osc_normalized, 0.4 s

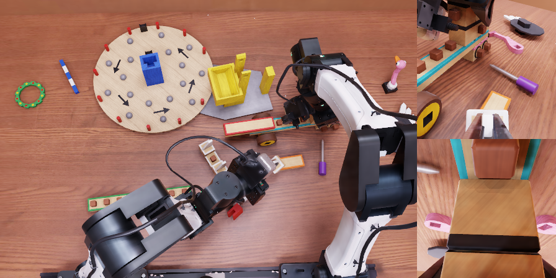R 392 -303 88, 5 -52 -85, 99 16 -4, 53. L 255 -141 89, 50 -82 -26, -84 -54 9, 5. Camera 48 24 895, 32 -2 -95, -3 -100 1

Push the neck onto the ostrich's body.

[0.043, -0.151, 0.210, 0.099, -0.063, -0.162, -0.17, 0.000, 0.000, 0.000, 0.000, 0.000, 0.000, 1.00]
